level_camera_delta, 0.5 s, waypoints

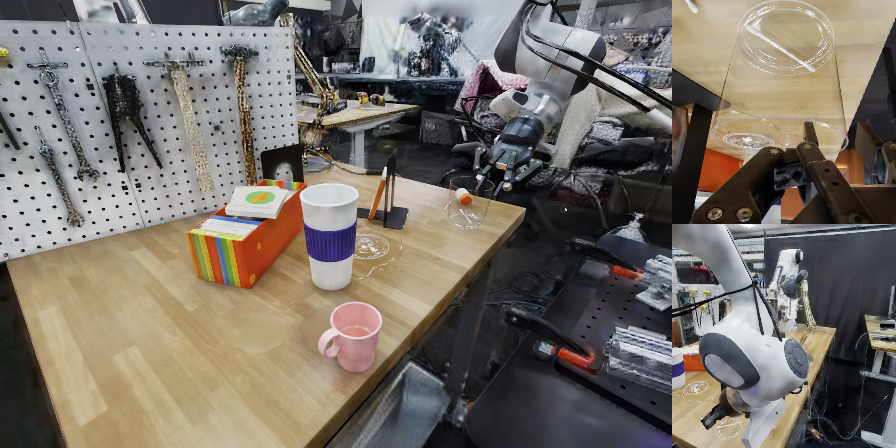R 313 258 633, -55 70 -45, 67 4 -75, 36. Camera 346, -1 46 89, 100 2 0

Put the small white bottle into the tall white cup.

R503454533505486497522
